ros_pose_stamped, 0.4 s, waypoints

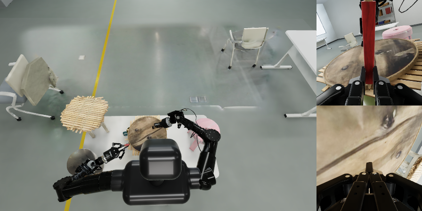R 401 12 296, 6 70 -71, -30 69 66, 0. L 255 208 311, 51 -86 -1, -83 -49 -28, 13. Camera -95 5 1431, 52 -3 -85, -2 -100 2
right_pose: {position: {x: 0.4008, y: 0.0121, z: 0.2956}, orientation: {x: -0.129, y: 0.915, z: 0.372, w: 0.084}}
right_gripper: {position: 0.0000}
left_pose: {position: {x: 0.2547, y: 0.2080, z: 0.3107}, orientation: {x: 0.562, y: -0.434, z: 0.655, w: 0.260}}
left_gripper: {position: 0.0131}

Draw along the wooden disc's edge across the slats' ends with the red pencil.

right_pose: {position: {x: 0.3995, y: 0.0103, z: 0.2824}, orientation: {x: -0.128, y: 0.915, z: 0.374, w: 0.082}}
left_pose: {position: {x: 0.2549, y: 0.2105, z: 0.3047}, orientation: {x: 0.563, y: -0.434, z: 0.654, w: 0.258}}
left_gripper: {position: 0.0000}
